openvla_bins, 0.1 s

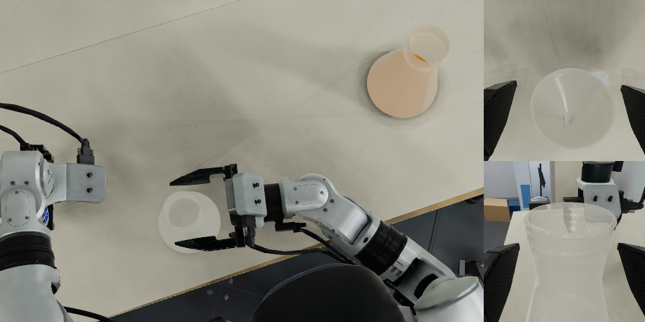R -78 67 841, -99 11 -1, -11 -97 23, 73. L -277 48 921, -16 22 96, 6 97 -21, 83. Camera 933, 0 -23 -97

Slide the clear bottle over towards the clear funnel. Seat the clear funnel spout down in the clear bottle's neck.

128 128 128 128 128 128 210 128 128 128 128 128 128 246
